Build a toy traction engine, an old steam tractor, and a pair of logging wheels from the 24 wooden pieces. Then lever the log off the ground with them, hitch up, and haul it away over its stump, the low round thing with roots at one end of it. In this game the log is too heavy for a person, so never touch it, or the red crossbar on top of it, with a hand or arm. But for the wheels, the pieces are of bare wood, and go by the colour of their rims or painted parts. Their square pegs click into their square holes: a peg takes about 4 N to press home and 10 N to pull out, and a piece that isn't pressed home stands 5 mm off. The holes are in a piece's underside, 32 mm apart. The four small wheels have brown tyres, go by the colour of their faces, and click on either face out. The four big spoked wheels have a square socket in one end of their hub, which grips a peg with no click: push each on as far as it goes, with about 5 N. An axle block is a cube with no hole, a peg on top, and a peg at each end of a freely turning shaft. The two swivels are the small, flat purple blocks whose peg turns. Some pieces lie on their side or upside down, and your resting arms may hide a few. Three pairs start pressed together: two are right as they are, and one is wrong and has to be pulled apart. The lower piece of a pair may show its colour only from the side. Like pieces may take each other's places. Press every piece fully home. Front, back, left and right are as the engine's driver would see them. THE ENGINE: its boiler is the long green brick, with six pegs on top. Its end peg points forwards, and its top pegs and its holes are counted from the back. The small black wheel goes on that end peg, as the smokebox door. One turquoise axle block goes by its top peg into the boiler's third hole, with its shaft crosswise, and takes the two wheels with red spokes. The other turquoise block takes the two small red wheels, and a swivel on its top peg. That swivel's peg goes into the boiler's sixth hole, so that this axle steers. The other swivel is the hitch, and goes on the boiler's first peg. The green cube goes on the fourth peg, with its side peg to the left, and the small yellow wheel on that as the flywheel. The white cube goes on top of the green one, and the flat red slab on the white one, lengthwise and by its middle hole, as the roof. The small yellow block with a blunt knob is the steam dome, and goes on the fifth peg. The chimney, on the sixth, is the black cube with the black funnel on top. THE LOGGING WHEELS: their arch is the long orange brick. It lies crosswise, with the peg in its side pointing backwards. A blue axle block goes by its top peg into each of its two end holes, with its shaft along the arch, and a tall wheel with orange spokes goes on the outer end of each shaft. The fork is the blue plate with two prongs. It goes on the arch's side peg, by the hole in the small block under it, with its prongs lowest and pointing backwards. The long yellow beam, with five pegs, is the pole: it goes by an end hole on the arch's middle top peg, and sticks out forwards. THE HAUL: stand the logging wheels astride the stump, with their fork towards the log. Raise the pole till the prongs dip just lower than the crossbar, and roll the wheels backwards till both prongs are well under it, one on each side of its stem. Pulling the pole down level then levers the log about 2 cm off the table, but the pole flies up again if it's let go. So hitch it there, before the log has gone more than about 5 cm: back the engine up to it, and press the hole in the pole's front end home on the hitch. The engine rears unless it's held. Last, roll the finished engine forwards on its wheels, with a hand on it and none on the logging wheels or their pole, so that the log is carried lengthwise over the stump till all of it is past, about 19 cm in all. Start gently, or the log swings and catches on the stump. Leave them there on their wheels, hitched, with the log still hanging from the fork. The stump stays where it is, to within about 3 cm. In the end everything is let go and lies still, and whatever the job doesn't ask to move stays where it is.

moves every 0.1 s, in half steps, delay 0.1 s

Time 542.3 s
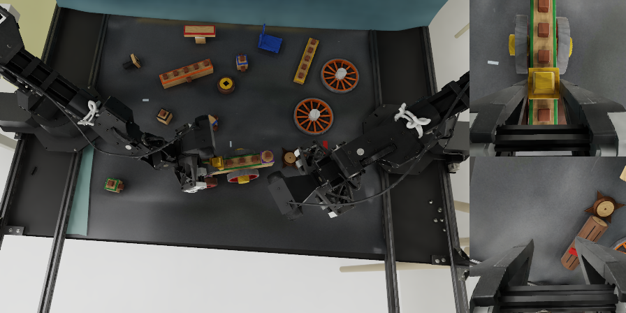C574 R548667283501600494458506590043 L489681299565576499512489401030

L488532497500500508490
L488520497500500508490
L486510495500500510490
L486500497500500508490
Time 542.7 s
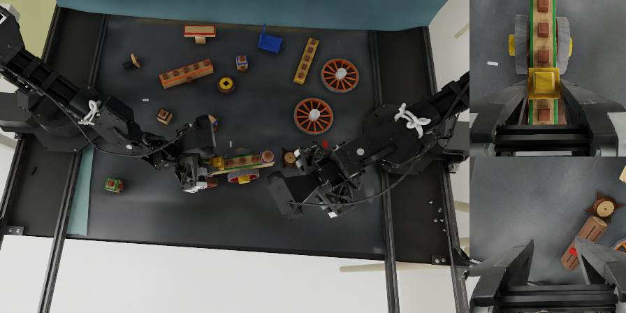C574 R548667283501600494458506590043 L488681299564577499511489401030

L488492497500500506490
L490496496
L494496498
L496496496
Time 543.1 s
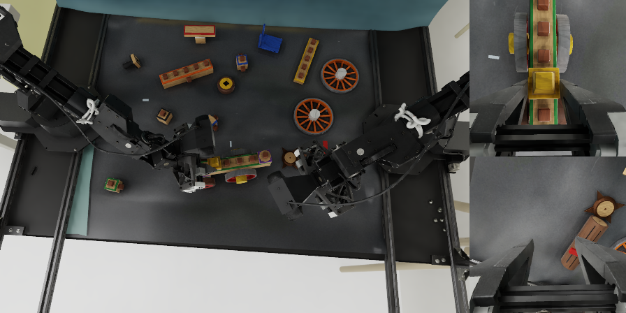C574 R548667283501600494458506590043 L487681299562579499512489401030

L498496496
L498496496
L500496496
L500496498
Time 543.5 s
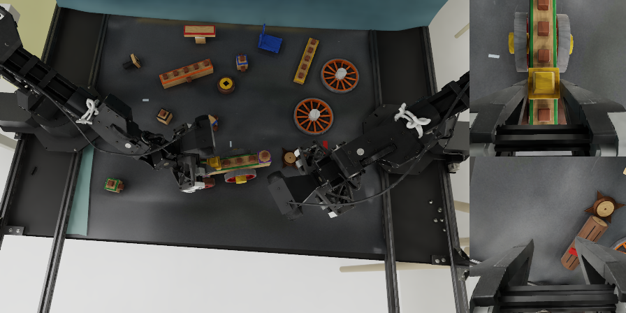C574 R548667283501600494458506590043 L487681299562579499512490401030

L500496498
hold
L500496498
L502496498
L502496498
L502496498
